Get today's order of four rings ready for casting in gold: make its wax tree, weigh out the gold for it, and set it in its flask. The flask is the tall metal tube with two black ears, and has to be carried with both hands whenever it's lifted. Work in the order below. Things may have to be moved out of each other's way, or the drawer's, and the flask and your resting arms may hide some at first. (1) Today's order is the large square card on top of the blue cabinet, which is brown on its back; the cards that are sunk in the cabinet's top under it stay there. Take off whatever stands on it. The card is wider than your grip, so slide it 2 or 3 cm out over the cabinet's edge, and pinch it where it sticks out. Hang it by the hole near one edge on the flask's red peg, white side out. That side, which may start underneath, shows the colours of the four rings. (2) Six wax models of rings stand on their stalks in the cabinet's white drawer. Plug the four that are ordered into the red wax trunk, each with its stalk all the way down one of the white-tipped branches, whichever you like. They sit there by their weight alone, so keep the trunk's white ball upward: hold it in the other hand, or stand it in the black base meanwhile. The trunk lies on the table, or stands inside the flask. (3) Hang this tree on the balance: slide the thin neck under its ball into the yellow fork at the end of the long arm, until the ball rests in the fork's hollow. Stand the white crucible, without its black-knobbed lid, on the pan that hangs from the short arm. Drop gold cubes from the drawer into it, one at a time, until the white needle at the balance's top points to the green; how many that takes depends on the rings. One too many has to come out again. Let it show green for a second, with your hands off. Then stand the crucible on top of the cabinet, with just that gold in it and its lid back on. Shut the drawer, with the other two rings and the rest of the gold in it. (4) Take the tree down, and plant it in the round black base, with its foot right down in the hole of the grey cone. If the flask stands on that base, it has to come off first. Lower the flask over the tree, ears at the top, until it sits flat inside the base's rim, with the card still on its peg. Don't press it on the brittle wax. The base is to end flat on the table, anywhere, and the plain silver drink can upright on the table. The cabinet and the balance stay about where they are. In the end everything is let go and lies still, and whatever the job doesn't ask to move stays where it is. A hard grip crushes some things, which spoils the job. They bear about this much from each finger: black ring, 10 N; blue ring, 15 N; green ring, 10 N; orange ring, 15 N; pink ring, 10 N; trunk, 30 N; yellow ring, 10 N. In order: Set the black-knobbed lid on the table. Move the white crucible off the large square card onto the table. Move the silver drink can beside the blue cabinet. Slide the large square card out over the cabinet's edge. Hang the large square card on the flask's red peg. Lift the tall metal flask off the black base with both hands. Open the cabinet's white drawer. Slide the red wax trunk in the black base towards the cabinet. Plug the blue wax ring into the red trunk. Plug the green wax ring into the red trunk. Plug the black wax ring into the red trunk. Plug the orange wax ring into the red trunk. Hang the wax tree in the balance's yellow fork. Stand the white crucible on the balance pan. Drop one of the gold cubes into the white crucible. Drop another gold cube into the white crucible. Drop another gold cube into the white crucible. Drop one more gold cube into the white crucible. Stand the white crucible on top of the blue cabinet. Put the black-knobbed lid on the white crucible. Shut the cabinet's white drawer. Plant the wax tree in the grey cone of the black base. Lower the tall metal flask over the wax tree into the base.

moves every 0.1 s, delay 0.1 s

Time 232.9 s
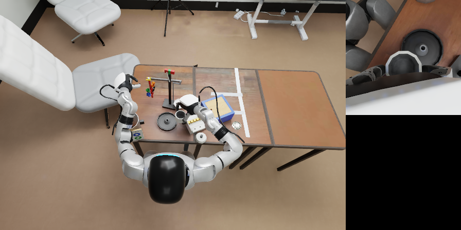C561 R512731383459589481458500591059e567700323 L451709420562564545445495583019e442704337

R517495533504525499500
R516495533503524499500
R515495533503522499500
R515495532503520499500
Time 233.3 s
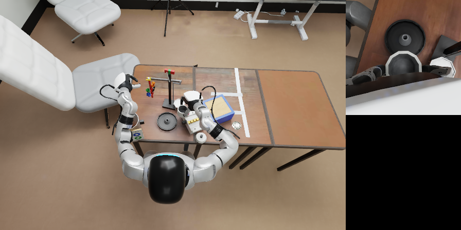C561 R515731392455589492482500598059e563701327 L451709420562564545445495583019e442704337

R514495530503518498500
R511495526503514498500
R510494523503512498500
R508494521503511498500
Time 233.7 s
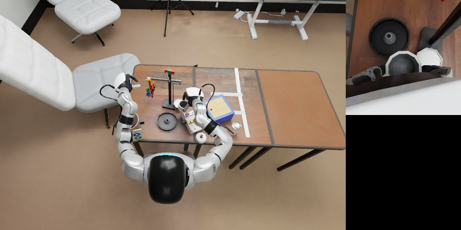C561 R517731399453588499500501600059e558701332 L451709420562564545445495583019e442704337

R507493521503510499500
R505496521503509500500
R505497522503509500500
R500499521504505498500
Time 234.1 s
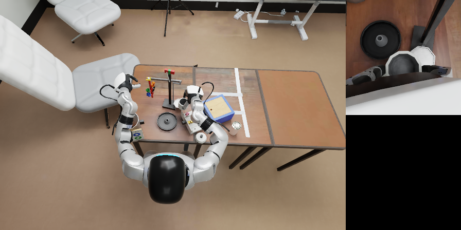C561 R517732404452588502509503600059e553700335 L451709420562564545445495583019e442704337

R496501520505502496500
R496503517506499494500
R498503516506498493500
R498502515506498494500
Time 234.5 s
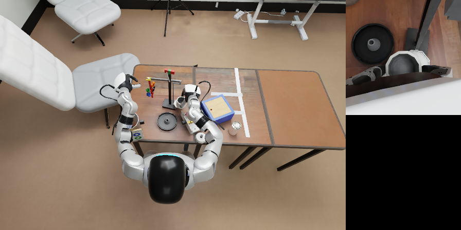C561 R514735408452588503511503599059e548701337 L451709420562564545445495583019e442704337

R500500514505500495500
R501498513505501496500
R503496511505501496500
R501496510505500496500
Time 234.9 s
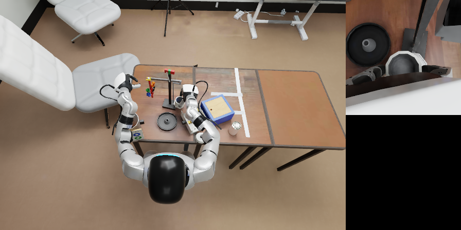C561 R512738410454589502510502600059e544702338 L451709420562564545445495583019e442704337

R501496511505500496500
R499497511505500496500
R500498511505500496500
R501496509505500496500
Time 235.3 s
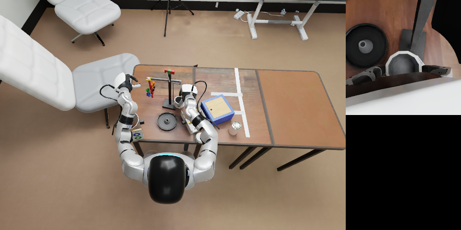C561 R510740412454589503510502600059e542702339 L451709420562564545445495583019e442704337

R504493508505500496500
R504492507504500496500
R504492506504500496500
R504492506504500496500
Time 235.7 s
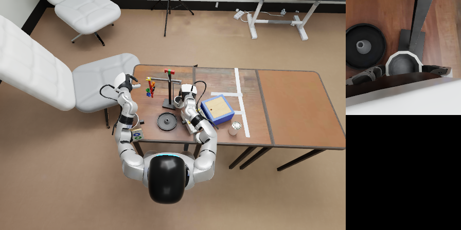C561 R510740412454589503510501599059e542702339 L451709420562564545445495583019e442704337

R503493505504500497500
R503494505504500497500
R502496503503500498500
R502498502
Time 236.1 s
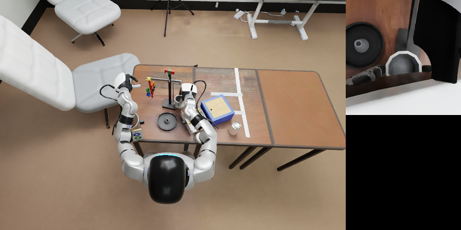C561 R511739413456590506510499599059e541702339 L451709420562564545445495583019e442704337

R500498501
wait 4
R500502500
R499504501499500499500
R499505501499500498500
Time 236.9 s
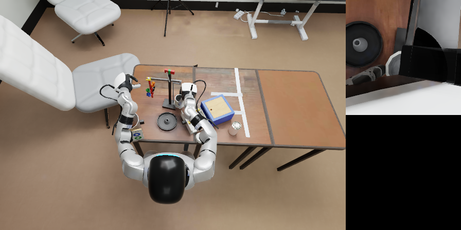C561 R511738414457590507510497599059e541702339 L451709420562564545445495583019e442704337

R501507500498500497500
R501506500499500497500
R500506500
R500506500
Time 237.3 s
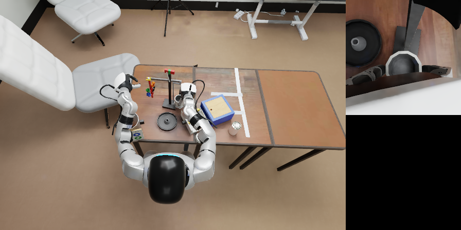C561 R511740414459591506510498599059e540702339 L451709420562564545445495583019e442704337

R500506500
R501507500
R500508499
R501507499
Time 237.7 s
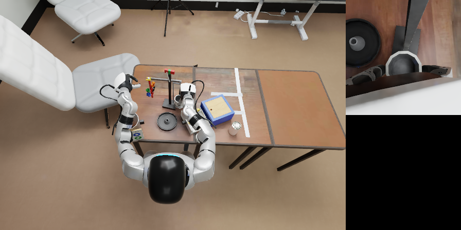C561 R511741415460591507510497599059e539702339 L451709420562564545445495583019e442704337

R500506498
R501505498
R500505498
R500504498
R500504498
R500503499
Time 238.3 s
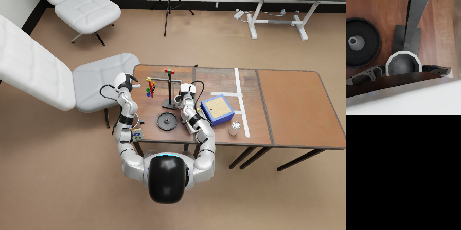C561 R511742415460591506510497599059e539702339 L451709420562564545445495583019e442704337

R500502499
R501502499
R501502499
R501502499
R501502499
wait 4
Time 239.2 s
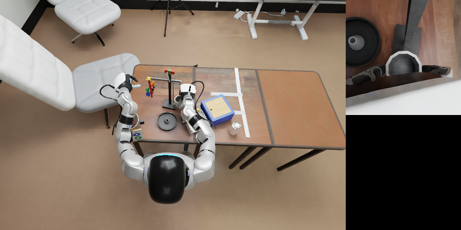C561 R511742415460591506510497599059e539703339 L451709420562564545445495583019e442704337

hold
R500500500500500500519
R500499500500500500519
R508493499500500500508
R515485499501500500505
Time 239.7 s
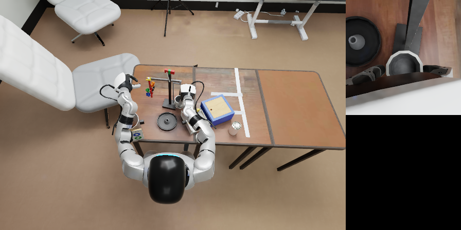C561 R511743414460592505510498600062e540703339 L451709420562564545445495583019e442704337

R519480497
R522478497
R519481496504498501500
R512483495507495501500
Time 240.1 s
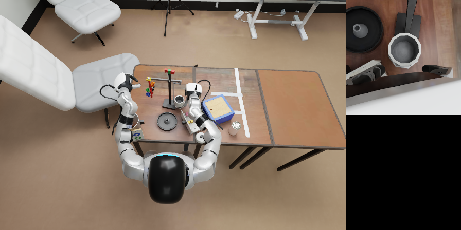C561 R520738413462592506510498599063e547701337 L451709420562564545445495583019e442704337

R511487491509493500494
R506486490512490500494
R508488487512488498485
R507490485512487496486
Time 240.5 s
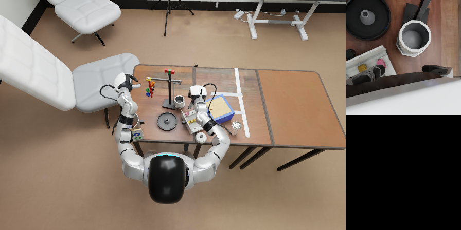C561 R526738407464593508502492600060e557703331 L451709420562564545445495583019e442704337

R511494482511486494474
R510499479509485492481
R502500477507482491494
R507501479507485489500
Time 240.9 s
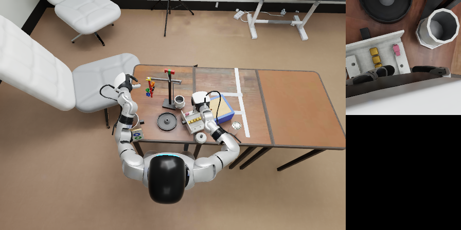C561 R531741398472596509484486598029e566703322 L451709420562564545445495583019e442704337

R501504480505486490500
R500504482504487490500
R503502488503491492500
R502502490503492494500
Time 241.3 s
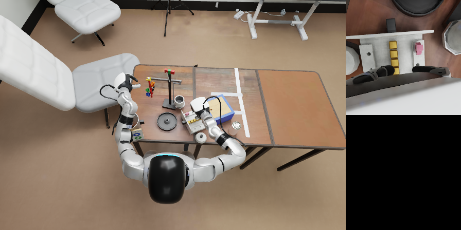C561 R533745390484598507466488593029e571702316 L451709420562564545445495583020e442704337

R502504496503495497500
R501506500503497498500
R500506502
R502504504
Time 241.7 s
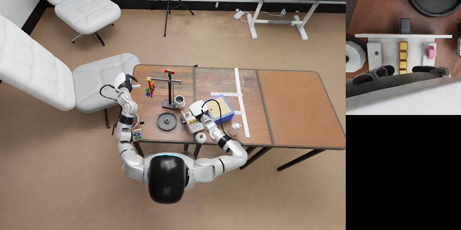C561 R533749386489599506459490590029e572701314 L451709420562564545445495583020e442704337

R502502505503501501500
R502501507503502501500
R502502507502502502500
R501502506502501502500
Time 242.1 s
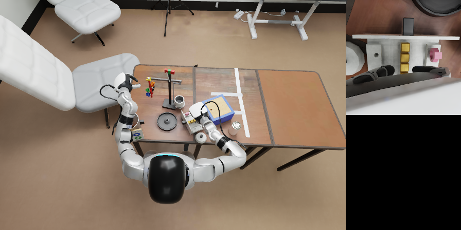C561 R533752386490599506458490590029e571703314 L451709420562564545445495583020e442704337

R502501506502501502500
R501498505503501502500
R501495505503501501500
R501494505502501501500
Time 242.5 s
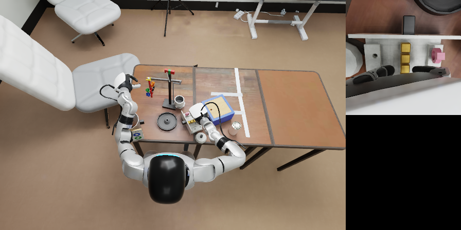C561 R534755386490599506458490590029e571704314 L451709420562564545445495583020e442704337

R500493505
R500493505502501502500
R501493505502501502500
R500495504
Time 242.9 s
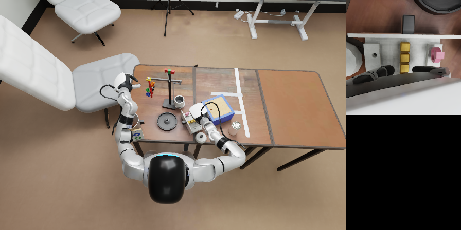C561 R534754387490599508459489590029e571704314 L451709420562564545445495583020e442704337

R500498502
hold
hold
hold
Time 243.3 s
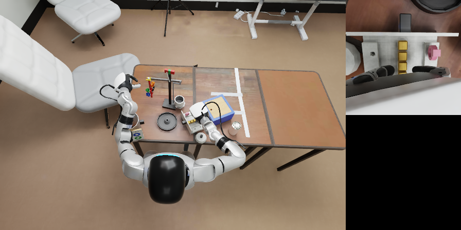C561 R534753387489599508459488590029e571704314 L451709420562564545445495583020e442704337

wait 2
R500504500501501498500
R500508500501501497500
R501511500502502496500
R501514498501501495500
R503514499501502495500
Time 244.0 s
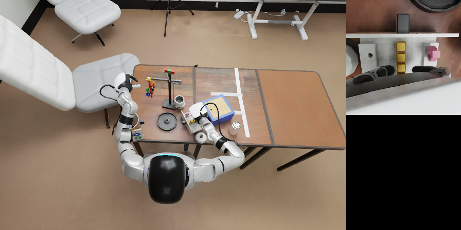C561 R533755388491599510460487591029e570706315 L451709420562564545445495583020e442704337

R502513499502501495500
R503510499501501496500
R502506499501501497500
R501504499
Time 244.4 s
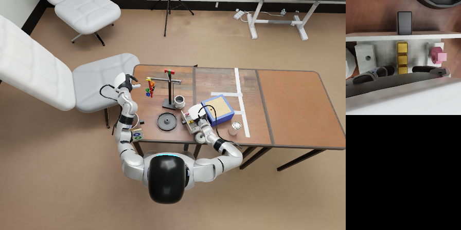C561 R534758388495599512461487591029e569708315 L451709420562564545445495583020e442704337

R501505499
R501505498
R500505498
R500503498499499499479
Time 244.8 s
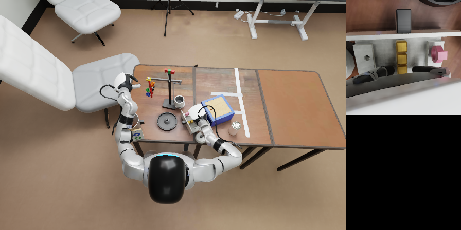C561 R534759388495599512462487592029e568708315 L451709420562564545445495583020e442704337

R500503498499499499479
R500503498
R500502498
R500502498
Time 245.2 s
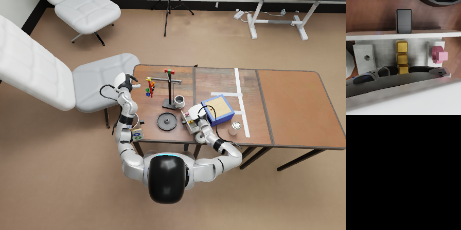C561 R534759388495599512462487592017e569708315 L451709420562564545445495583020e442704337

R499496498
R499490498
R499482499
R498478500
R497472502
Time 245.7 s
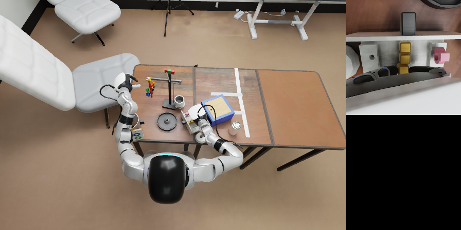C561 R534757387497599510461489591017e569706315 L451709420562564545445495583020e442704337

R497468502501502502490
R499470504501505505490
R499474505500508509490
R498476510499510512490
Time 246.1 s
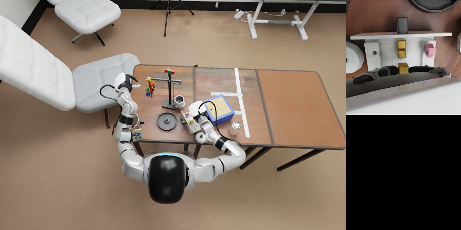C561 R533748387494599510464488592017e571703315 L451709420562564545445495583020e442704337

R495476512499510513490
R490477518498511515490
R488480521498513517490
R485483522497513519490
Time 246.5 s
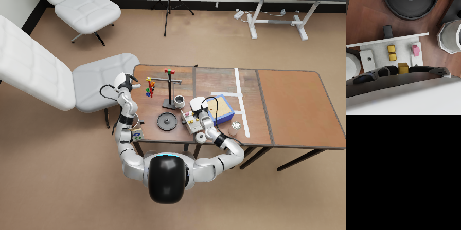C561 R530742391480597509476486596017e569704318 L451709420562564545445495583020e442704337

R487483522497514519490
R487483521496513520490
R490483520495514519490
R490485518495514519490
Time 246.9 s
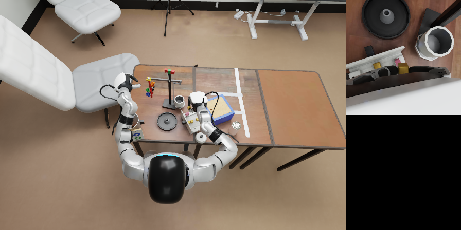C561 R525737398460591509495487599017e563706324 L451709420562564545445495583020e442704337

R489485517495513519490
R492489517496513517490
R492491516496512515490
R492497516498510511490
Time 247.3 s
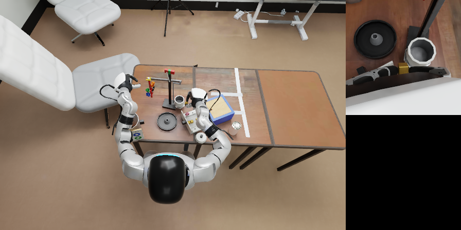C561 R520734404442581511512495599017e557708329 L451709420562564545445495583020e442704337

R492499516500509509490
R492503514501507505490
R488502512502503503490
R489501511502502501490
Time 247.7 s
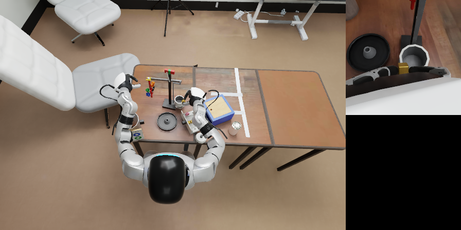C561 R517736408435575515522499598017e552710331 L451709420562564545445495583020e442704337

R494499508
R494498507
R493498506
R491499507503499499490
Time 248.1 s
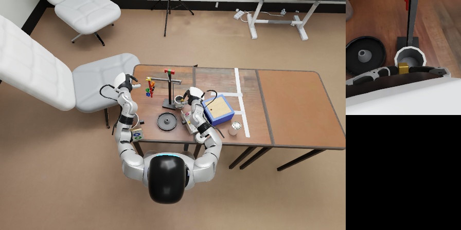C561 R515738410435574517524499597017e549710333 L451709420562564545445495583020e442704337

R490499506502498499490
R490500505
R492500504
R493499503
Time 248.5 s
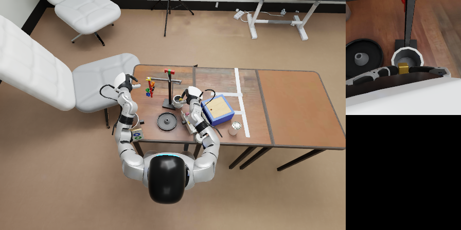C561 R513739412435574517524499597017e546710334 L451709420562564545445495583020e442704337

R495496502
R495496501502499499490
R495495501503498499490
R495495501503498499490
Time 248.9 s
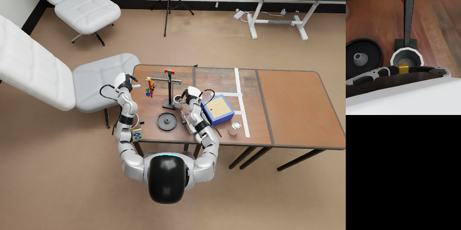C561 R513739412435574517525499597017e546710334 L451709420562564545445495583020e442704337

R495496501502498499490
R497497500
R498497501
R498498501
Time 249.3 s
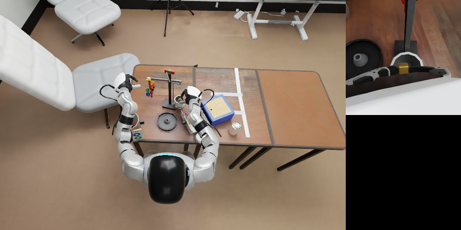C561 R512739412435574517523498597017e545710334 L451709420562564545445495583020e442704337

hold
hold
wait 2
R500500500500500500517
R500500500500500500517
